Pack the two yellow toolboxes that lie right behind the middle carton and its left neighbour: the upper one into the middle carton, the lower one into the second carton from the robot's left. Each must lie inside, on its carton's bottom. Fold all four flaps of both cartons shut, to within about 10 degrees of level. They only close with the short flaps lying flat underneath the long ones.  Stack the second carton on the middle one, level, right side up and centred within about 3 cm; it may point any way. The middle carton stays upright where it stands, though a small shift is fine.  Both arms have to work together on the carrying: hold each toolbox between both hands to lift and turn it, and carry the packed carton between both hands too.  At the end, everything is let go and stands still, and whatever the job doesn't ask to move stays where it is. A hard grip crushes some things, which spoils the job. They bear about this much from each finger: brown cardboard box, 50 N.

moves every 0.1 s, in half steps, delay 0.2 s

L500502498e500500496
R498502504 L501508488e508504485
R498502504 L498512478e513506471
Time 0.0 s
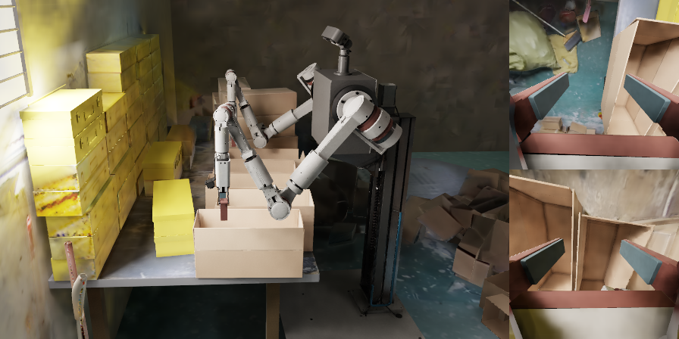C520 R476671793501600502489498599079e509667809 L478666588500600500490500599078e523660591

L500518468502500500500e519508458
L501522458502500502500e528510445
L501524452504500502500e534508433
L506524446e539504424
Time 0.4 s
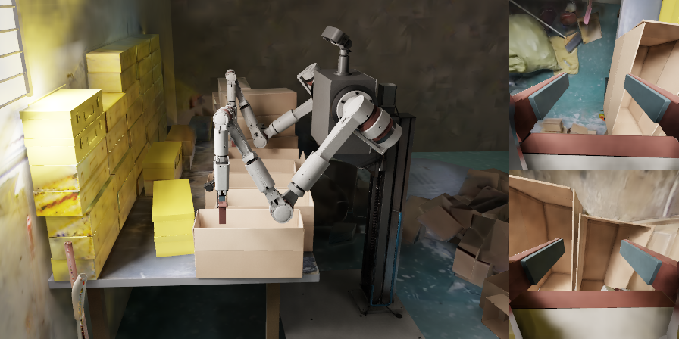C520 R476671793501600502489498599079e509667809 L477669583498600500491500600078e526660584

L509522441504500502500e546500414
L511522435506500503500e554496409
L515518433506498503500e561488402
L521512434506498503500e568480399
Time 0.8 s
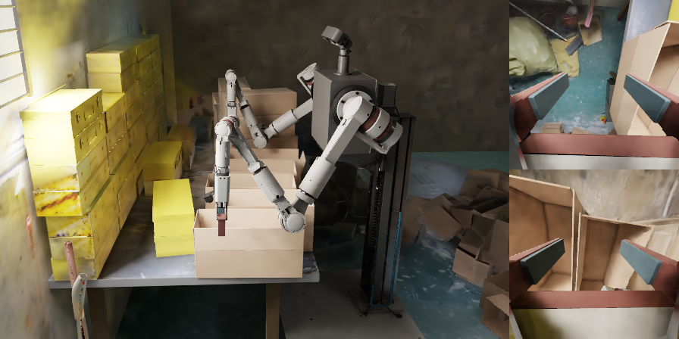C520 R476671793501600502489498599079e509667809 L477673572495600504492496600078e535660567

L527506439508498501500e574470397
L532498443510498501500e578460398
L536490444510498501500e584448397
L539480452510496501500e585436403
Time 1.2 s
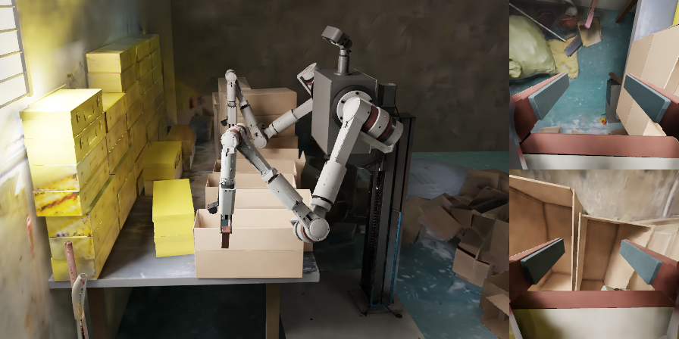C520 R476671793501600502489498599079e509667809 L482674560492599510492489599078e550653546

L543468460512494501500e587422407
L543460471512494499500e584410415
L544452481512494497500e581398424
L545442491514492498500e578388434
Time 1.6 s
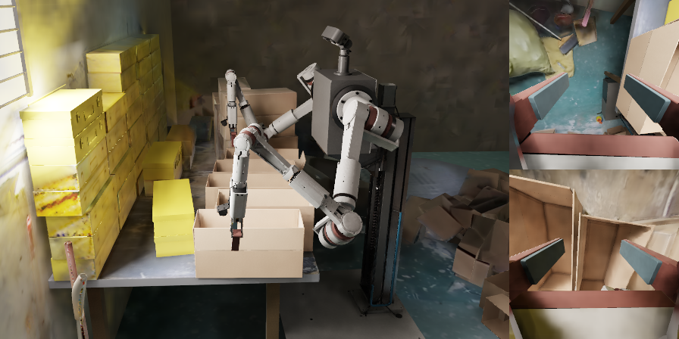C520 R476671793501600502489498599079e509667809 L489669554491598518490481598078e565641528

L540436502514492498500e572382446
L537430514515492496500e563372457
L534426524515490494500e556368468
L526422535515488496500e548366481
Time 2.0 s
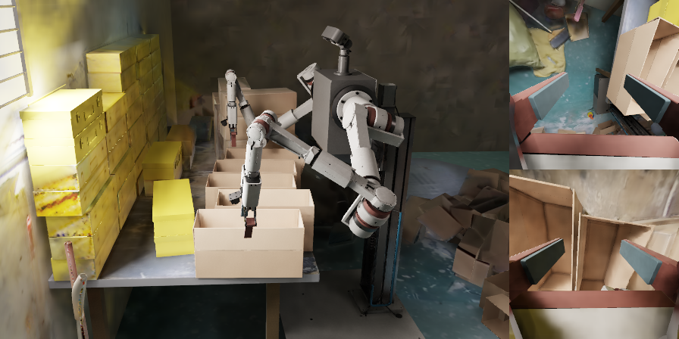C520 R476671793501600502489498599079e509667809 L498655556491595531485468593078e582614515

L521422545515486496500e541366492
L514426554515486494500e530370503
L512430560513488491500e517372512
L505432563513488491500e514370520
